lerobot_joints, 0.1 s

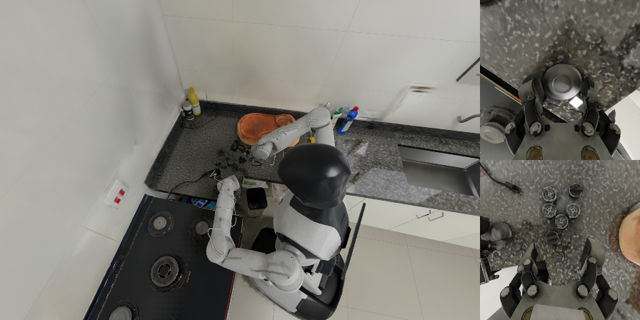R joints -131 39 127 -118 38 39 15, 491 -227 105, 63 9 -77, 14 -99 0, 87. L joints 17 -76 -15 -83 29 35 -70, 495 -23 16, 39 -19 -90, -48 -88 -2, 71. Camera 122 380 1201, 27 -46 -85, -85 -53 1
{"right_j1.pos": -130.8, "right_j2.pos": 39.0, "right_j3.pos": 126.6, "right_j4.pos": -117.9, "right_j5.pos": 37.5, "right_j6.pos": 39.1, "right_j7.pos": 15.3, "right_grip.pos": 72, "left_j1.pos": 17.1, "left_j2.pos": -76.1, "left_j3.pos": -15.3, "left_j4.pos": -83.5, "left_j5.pos": 29.1, "left_j6.pos": 35.5, "left_j7.pos": -69.8, "left_grip.pos": 59}

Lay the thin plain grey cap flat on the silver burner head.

{"right_j1.pos": -130.8, "right_j2.pos": 39.0, "right_j3.pos": 126.6, "right_j4.pos": -117.9, "right_j5.pos": 37.5, "right_j6.pos": 39.1, "right_j7.pos": 15.3, "right_grip.pos": 74, "left_j1.pos": 15.1, "left_j2.pos": -72.6, "left_j3.pos": -17.1, "left_j4.pos": -88.5, "left_j5.pos": 28.7, "left_j6.pos": 37.1, "left_j7.pos": -71.2, "left_grip.pos": 46}
